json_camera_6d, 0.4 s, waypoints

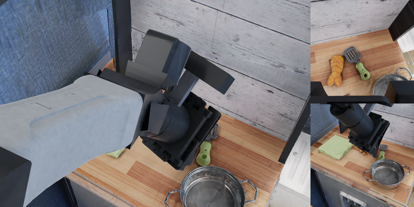R 40 82 632, 48 21 85, 68 52 -51, 35. Camera 605, 0 -61 -79
{"arm": {"position": [0.040, 0.082, 0.632], "rotation": [0.557, -0.824, -0.104, 0.680, 0.524, -0.512], "gripper": 0.035}}

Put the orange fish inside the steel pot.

{"arm": {"position": [0.012, 0.048, 0.641], "rotation": [0.581, -0.795, -0.175, 0.654, 0.584, -0.480], "gripper": 0.042}}
